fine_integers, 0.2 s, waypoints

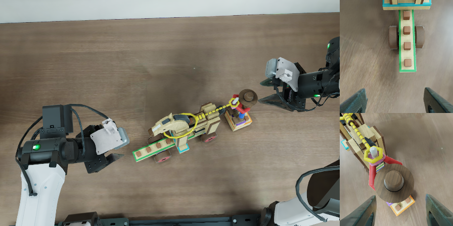R 324 -225 237, 20 67 -71, 96 -28 0, 44. L 214 169 159, 25 -55 -80, -93 -38 -3, 53. Camera 29 31 896, 35 -1 -94, -3 -100 0
32421,-22548,23656,-20380,-15307,-8376,4400,21400,16928,15877,22377,-15162,7643,5288

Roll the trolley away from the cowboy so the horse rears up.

32061,-22041,24055,-20111,-15590,-8383,4372,20381,16646,12516,22358,-15213,7396,5370
